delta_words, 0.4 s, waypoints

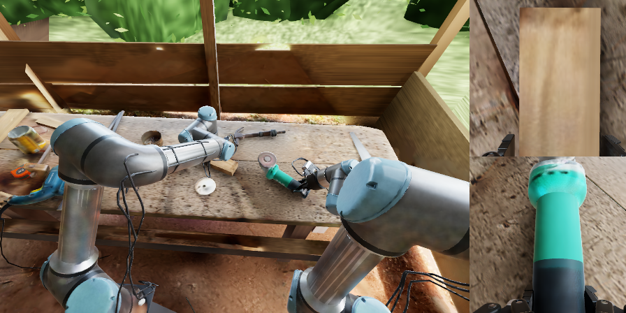R 282 862 538, -39 87 31, 62 0 79, 52. L -115 874 708, 0 100 -1, -45 -1 -89, 88. Camera 890, 0 77 64, 100 0 0

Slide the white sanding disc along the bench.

R right 0 close 40 L left 2 up 39 near 3
